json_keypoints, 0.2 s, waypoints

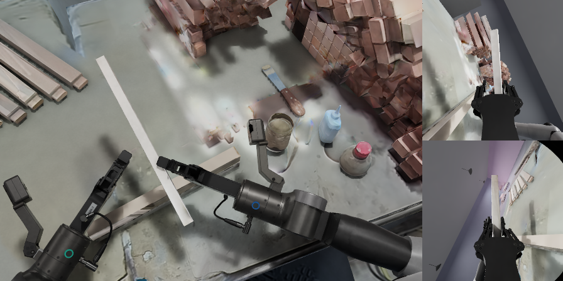R 423 -4 156, 72 68 13, 31 -16 -94, 24. L 460 58 159, 55 -83 12, -36 -11 93, 49. Camera 125 59 766, 43 -22 -87, -46 -89 0
{"right": {"points": [336.0, -85.6, 141.2, 416.1, -0.9, 177.0, 429.7, -7.7, 135.8]}, "left": {"points": [393.8, 157.7, 144.9, 447.5, 54.8, 190.8, 472.1, 62.2, 126.7]}}

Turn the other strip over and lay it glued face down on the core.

{"right": {"points": [333.0, -83.8, 143.8, 418.7, -3.6, 171.0, 424.6, -6.0, 152.0]}, "left": {"points": [393.6, 154.8, 145.4, 450.9, 55.3, 194.5, 474.2, 60.8, 129.0]}}
